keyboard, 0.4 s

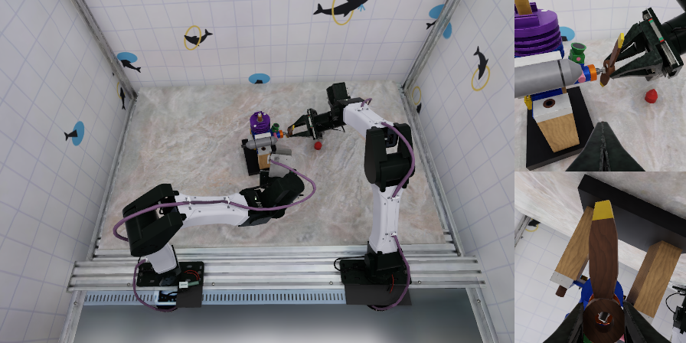R 84 829 621, -89 46 4, 19 43 -88, 27. L 37 766 464, 14 29 95, 99 -1 -14, 0. Camera 945, -4 87 49, 100 4 0

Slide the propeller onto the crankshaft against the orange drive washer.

R> a5 f1 s1 x7
